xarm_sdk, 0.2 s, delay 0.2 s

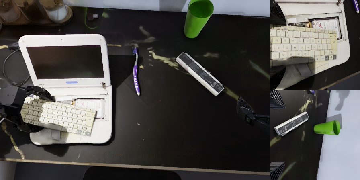R 373 -339 188, 78 20 -59, 25 -97 0, 105. L 321 298 32, -6 -53 -84, -99 15 -3, 90. Camera 153 -10 814, 32 2 -95, 5 -100 0
right.set_servo_cartesian([373.4, -338.7, 188.0, -180.0, -53.9, 14.6])
right.set_gripper_position(850)
left.set_servo_cartesian([320.8, 298.0, 31.6, -178.1, -32.3, -99.6])
left.set_gripper_position(730)

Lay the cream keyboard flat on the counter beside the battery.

left.set_servo_cartesian([329.4, 227.3, 74.3, -177.7, -32.3, -100.0])
left.set_gripper_position(636)
